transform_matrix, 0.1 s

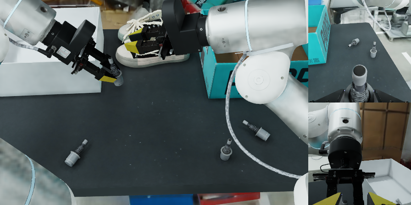R 672 89 318, 23 91 -34, 97 -24 0, 25. L 670 142 218, -12 -77 -63, -99 15 1, 31. Camera 57 43 813, 66 -1 -75, -1 -100 1
right matrix: 0.079 0.971 0.227 0.672 0.331 -0.240 0.913 0.089 0.940 0.003 -0.340 0.318; gripper: 0.025
left matrix: -0.086 -0.989 -0.122 0.670 -0.621 0.149 -0.769 0.142 0.779 0.009 -0.627 0.218; gripper: 0.031

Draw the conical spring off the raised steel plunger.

right matrix: 0.078 0.973 0.218 0.672 0.330 -0.231 0.915 0.117 0.941 0.001 -0.339 0.314; gripper: 0.024
left matrix: -0.107 -0.979 -0.172 0.681 -0.526 0.202 -0.826 0.166 0.844 0.002 -0.536 0.259; gripper: 0.000
